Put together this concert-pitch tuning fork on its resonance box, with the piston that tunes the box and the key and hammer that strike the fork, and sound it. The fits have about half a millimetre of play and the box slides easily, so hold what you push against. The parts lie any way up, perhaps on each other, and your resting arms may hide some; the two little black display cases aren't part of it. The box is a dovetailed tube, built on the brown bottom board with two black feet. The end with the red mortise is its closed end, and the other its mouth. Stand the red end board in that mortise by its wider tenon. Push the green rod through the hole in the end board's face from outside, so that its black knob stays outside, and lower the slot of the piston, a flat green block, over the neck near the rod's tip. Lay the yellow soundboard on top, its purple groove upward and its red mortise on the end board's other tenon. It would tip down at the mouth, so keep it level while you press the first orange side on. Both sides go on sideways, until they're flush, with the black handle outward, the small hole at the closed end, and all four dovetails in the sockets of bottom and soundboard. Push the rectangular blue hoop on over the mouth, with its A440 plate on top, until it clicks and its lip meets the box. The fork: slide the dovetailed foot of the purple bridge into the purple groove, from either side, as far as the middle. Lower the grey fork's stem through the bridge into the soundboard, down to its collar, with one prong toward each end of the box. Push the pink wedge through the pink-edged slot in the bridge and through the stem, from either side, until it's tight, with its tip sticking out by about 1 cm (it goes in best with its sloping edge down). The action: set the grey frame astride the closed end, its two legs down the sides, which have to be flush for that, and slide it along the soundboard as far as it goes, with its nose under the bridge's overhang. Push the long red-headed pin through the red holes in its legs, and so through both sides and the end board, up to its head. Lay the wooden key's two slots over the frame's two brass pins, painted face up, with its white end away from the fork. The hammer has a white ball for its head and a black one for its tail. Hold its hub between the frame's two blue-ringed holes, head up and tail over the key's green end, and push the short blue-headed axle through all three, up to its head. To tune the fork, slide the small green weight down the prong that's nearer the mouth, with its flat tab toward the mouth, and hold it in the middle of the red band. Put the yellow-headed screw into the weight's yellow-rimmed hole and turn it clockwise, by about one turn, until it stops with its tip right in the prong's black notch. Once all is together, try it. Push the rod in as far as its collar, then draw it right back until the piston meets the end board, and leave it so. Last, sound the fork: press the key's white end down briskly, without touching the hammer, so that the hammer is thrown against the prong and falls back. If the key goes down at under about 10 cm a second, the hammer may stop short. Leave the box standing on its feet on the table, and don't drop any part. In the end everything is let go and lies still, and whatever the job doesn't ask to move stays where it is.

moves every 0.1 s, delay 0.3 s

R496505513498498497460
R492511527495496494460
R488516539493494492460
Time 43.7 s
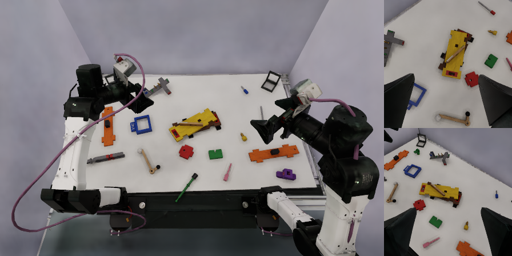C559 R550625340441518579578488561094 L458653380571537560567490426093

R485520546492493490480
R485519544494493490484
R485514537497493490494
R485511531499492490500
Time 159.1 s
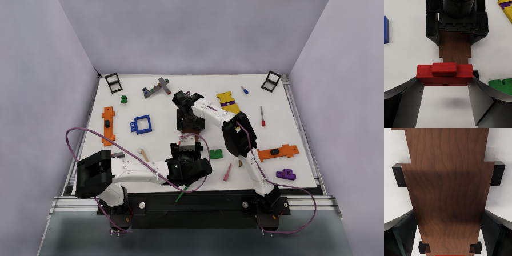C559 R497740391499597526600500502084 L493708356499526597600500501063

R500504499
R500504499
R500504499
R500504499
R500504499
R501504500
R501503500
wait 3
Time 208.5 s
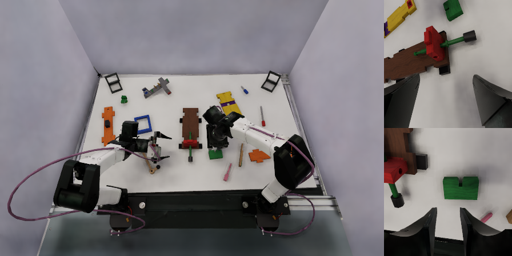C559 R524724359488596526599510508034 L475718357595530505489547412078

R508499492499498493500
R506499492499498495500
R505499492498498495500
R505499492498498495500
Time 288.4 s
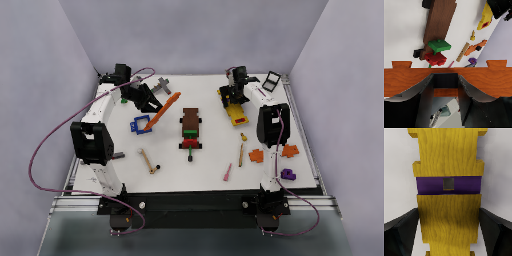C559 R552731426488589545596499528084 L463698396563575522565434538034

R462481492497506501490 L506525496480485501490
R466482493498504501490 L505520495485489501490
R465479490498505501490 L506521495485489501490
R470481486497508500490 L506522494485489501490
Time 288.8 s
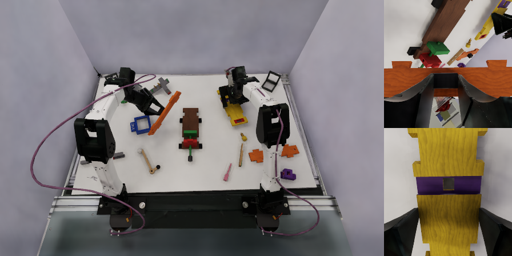C559 R550730425488589544597499526084 L464702396560578519558441557034

R467477484496510499490 L506524494483488501490
R476479489498508499490 L505521494486491501490
R472480484497507499490 L505522493485490501490
R473483479496508499490 L505522493485489502490
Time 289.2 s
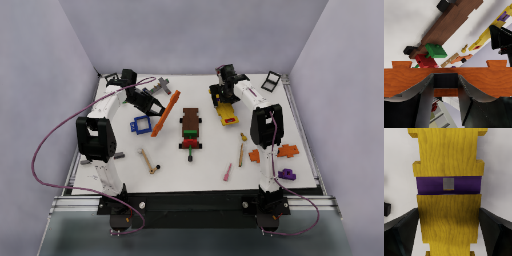C559 R538725423489589544597501524084 L465706397558580518551448568034

R470479477496510498490 L505524493483488502490
R476482483498508499490 L505522492486491502490
R474482480498508499490 L504524492485490502490
R476484476498509498490 L504524492485489502490
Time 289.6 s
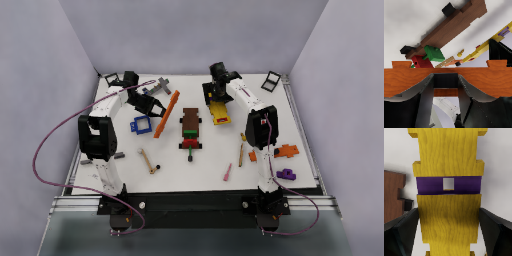C559 R529720420491590543598501520084 L466709397556582515544455577034

R473480473498510498490 L504525492483488502490
R480482480499508498490 L504522492486491502490
R477484477499508498490 L504524491485490503490
R479486475499509498490 L504525490484488503490
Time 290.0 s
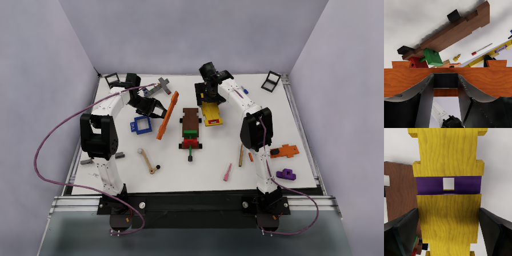C559 R518715415493590543599501514084 L466713398553584513536464586034

R478488473499510497490 L504526490483487503490
R474488469500510498490 L503531489481484504490
R473490468501509498490 L502532490480483504490
R482493475501509498490 L502528490482486504490
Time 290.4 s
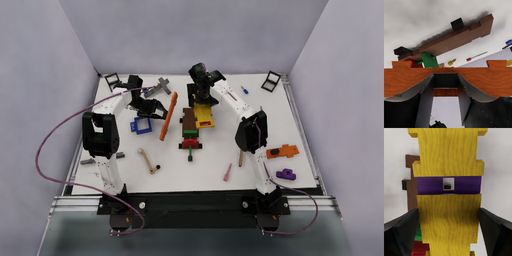C559 R510712410494590544599501510084 L466716398551585510529471591034

R488496479502509498490 L502527490483486504490
R493497484502509498490 L502526489484487504490
R494499485502508498490 L501525488484487505490
R497498487502507498490 L501522488486489504490
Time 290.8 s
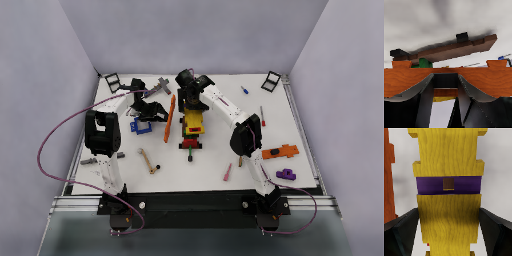C559 R499710401496590544600501506084 L467723398548588506515485598034

R499501490502505498490 L501519488489493503490
R502501494502504498490 L501515487491496503490
R504500498503503499490 L502513487492498502490
R503496501504503500490 L502512487493499502490
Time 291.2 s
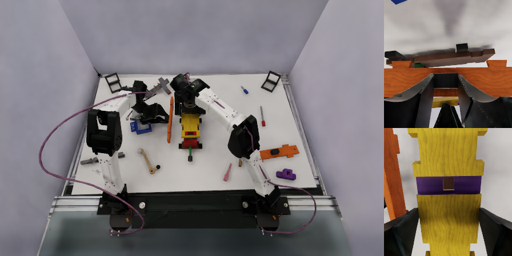C559 R497713398499590544600500502084 L467726398546589504505492600034

R502495501505503501490 L502512487493499502490
R502491501505503501490 L502511487494500502490
R502489501505502501490 L500508491495500501490
R501483501505502502490 L499503494497500501490
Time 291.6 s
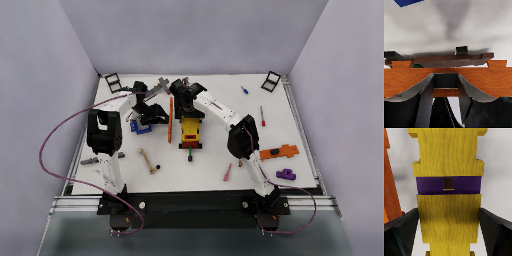C559 R497719396501591542600498501084 L467727397545589503503496600034

R501481501506502502490 L499500497
R502480500505502501490 L499499498
R503479500505502501490 L499499499
R503478500505502501490
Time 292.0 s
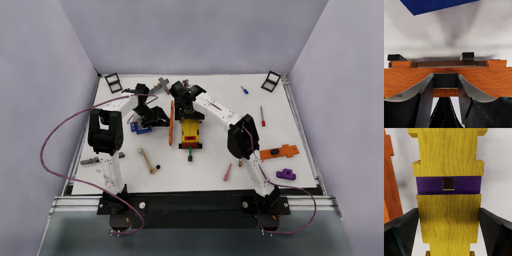C559 R497721397501591542600498500084 L467730395544590500503499600034

R503478500505502501490
R502479500504502501490
R502485499503501500490
R501494498
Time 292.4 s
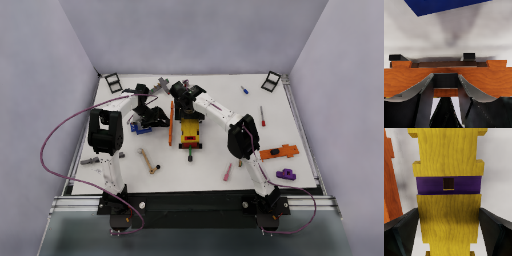C559 R497720397501590544600499500084 L467730395543590499503499600034

R501501498
R501503498
R501503499
R500502500
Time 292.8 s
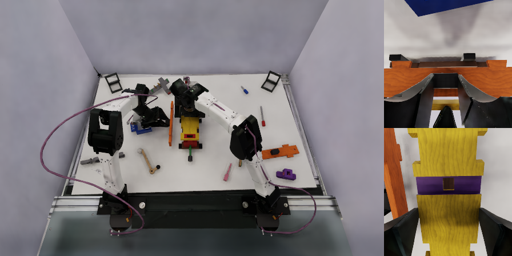C559 R497715397501588547600500499084 L467730395543590499503499600034

R500502501
R499502501
R499502502
R499502501
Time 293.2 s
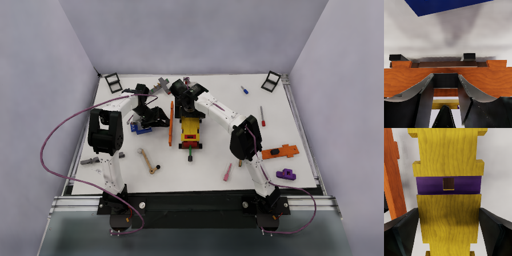C559 R497715396502589547600499499084 L467730395543590499503499600034

R499503501
R500504500
R500504501
R500506500
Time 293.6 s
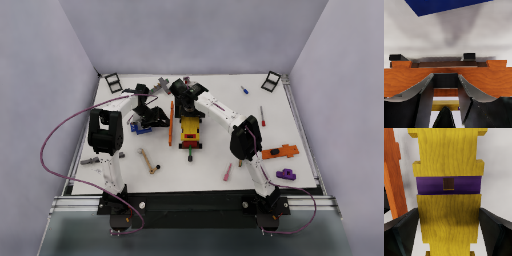C559 R497715396501588547600499499084 L467730395543590499503499600034

R499509499
R499511499
R499513499
R499515499
R500516499
R499515499
R499514500
R498513500
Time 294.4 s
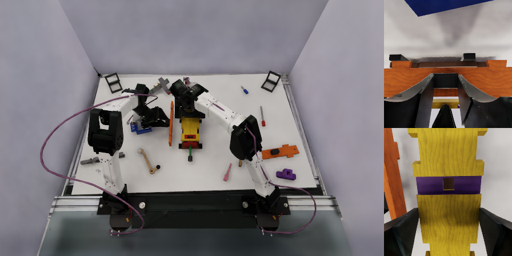C559 R497716396502589546600499499084 L467730395543590499503499600034

R498512500
R499513500
R499512500
R499510500
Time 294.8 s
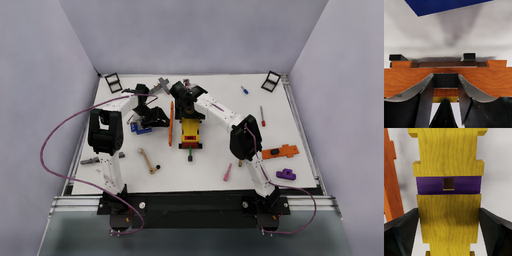C559 R497719396502589546600498499084 L467730395543590499503499600034

R499508500
R499506500
R500506499
R500506499
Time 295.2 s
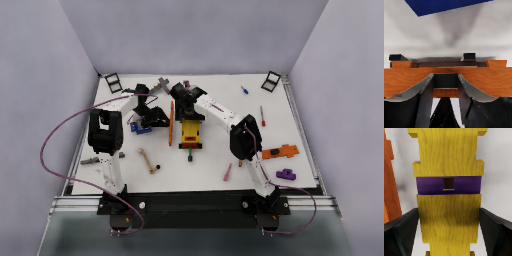C559 R497720396502589546600498499084 L467730395543590499503499600034

R500506499
R499504499
hold
R499498500
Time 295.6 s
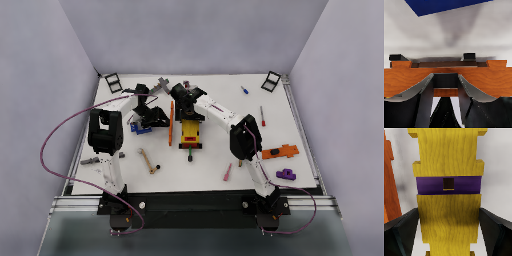C559 R497722396502589546600498499084 L467730395543590499503499600034

R499498499
R499498499
R499498499
R499498499
R500498500
R499498500
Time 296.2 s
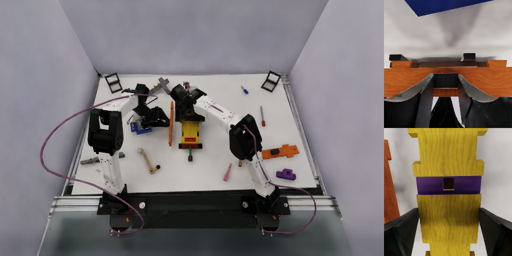C559 R497723396502589546600498499084 L467730395543590499503499600034

R499498499
R500498500
R500498500
R501498500501501501490
R501498500
R501498500
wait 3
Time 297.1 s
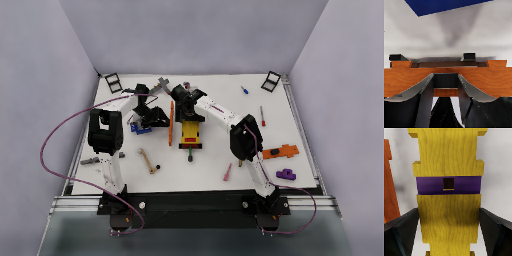C559 R497722396502588547600499499084 L467730395543590499503499600034

hold
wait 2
R500499500
hold
hold
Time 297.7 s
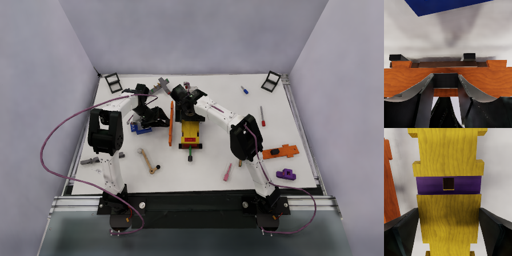C559 R497722396502588547600499498084 L467730395543590499503499600034

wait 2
L507502500
L513504500500500499490
L516506500500500498490
L517508500
L512508501
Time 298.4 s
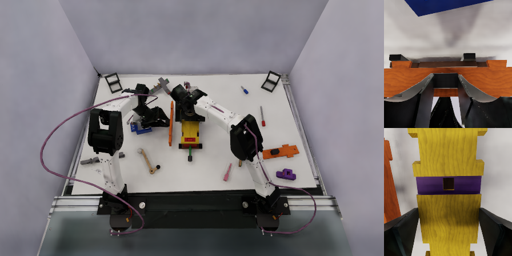C559 R497722396502588547600499498084 L467730395543590499503499600034

L510510501498498498490
L509511500497498498490
L510512500497498499490
L511514499497498499490
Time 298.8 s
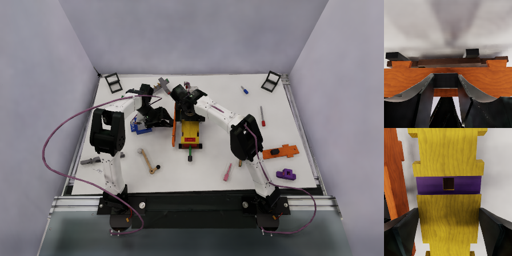C559 R497722396502588547600499498084 L472730395544590500505498600034

L511515499497498499490
L507515500496498499490
L503515499496498499490
L501515499496498499490
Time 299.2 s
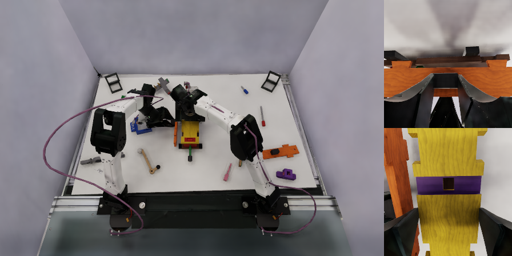C559 R497722396502588547600499498084 L475729395544590501505497600034

L502514499496498499490
L502513499496498499490
L502513498496498499490
L501512498496498499490
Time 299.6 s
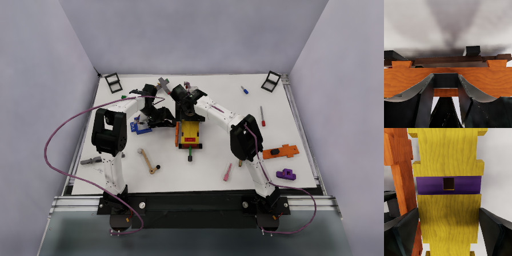C559 R497722396502588547600499498084 L475730395544590501505497600034

L501508498
L501504498
L501502498
hold
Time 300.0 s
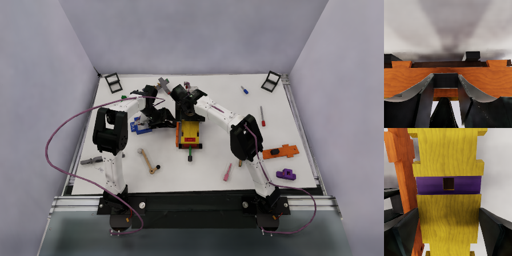C559 R497722396502588547600499498084 L475732395545589499504499600034

hold
hold
hold
hold
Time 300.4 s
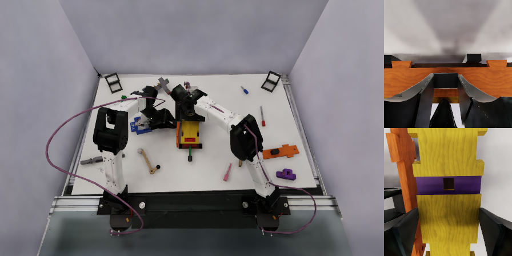C559 R497722396502588547600499498084 L476733395545589499503500600034

L502499499
L504499499
L507499499
L508499500
L509499500
L509499501
L508499503
L508499503
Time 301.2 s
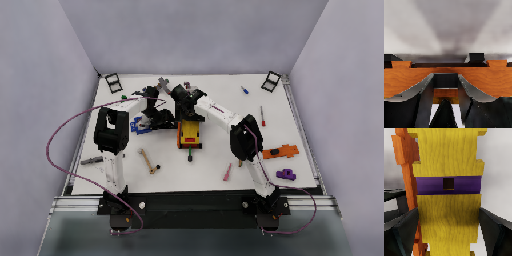C559 R497722396502588547600499498084 L477733394545589498503501600034

L506499504
L505498504
L505498504
L505498504
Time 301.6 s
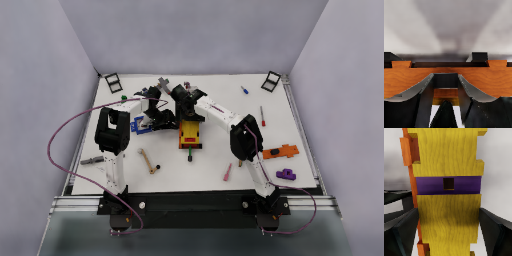C559 R497722396502588547600499498084 L479734393545589497503502600034

L505498504
L505498504
L505498504
L504498504
L504497504
L503496504
L502497504
R498500500 L502497504
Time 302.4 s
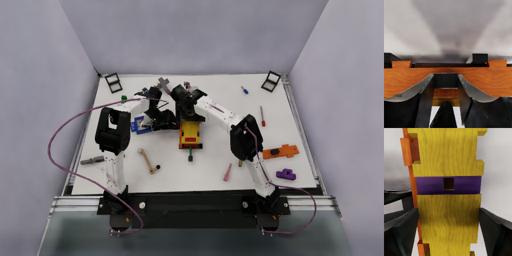C559 R498722396503588547600498498084 L480734393545589497503502600034

R497500500 L501497504
R497500500 L501497504
R497500499 L501497503
R497500499 L501497503
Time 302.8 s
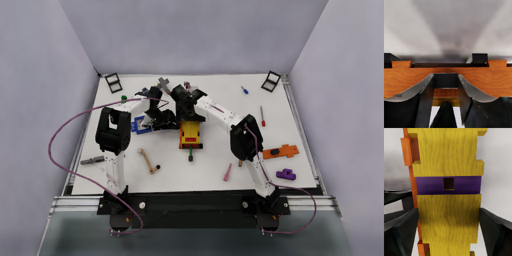C559 R498722396503588547600498498084 L480734393544590497503502600034

R497500499 L501497503
R497500499 L501497503
R497500499 L501497503
R498500500 L501497503
R498500500 L501497503
L501497502
R498500500 L501498502
R498500500 L501498502
R498500500 L501498502
L501498502
L501498502
R498500500 L501498502
L501498501
R498500500
hold
L498501498
L498500498
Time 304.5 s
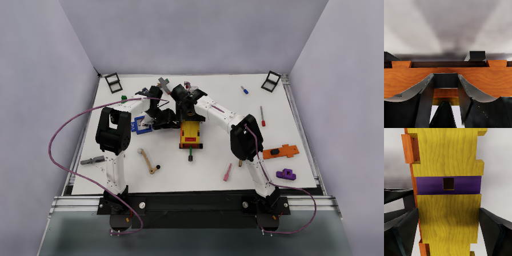C559 R498722396502588547600499497084 L481733395545589498503500600034

L500500499
L502500499
L503500499500501501490
L505500499
L507500500
L508500500
L508500500
L507500499
L507501499
L507501499
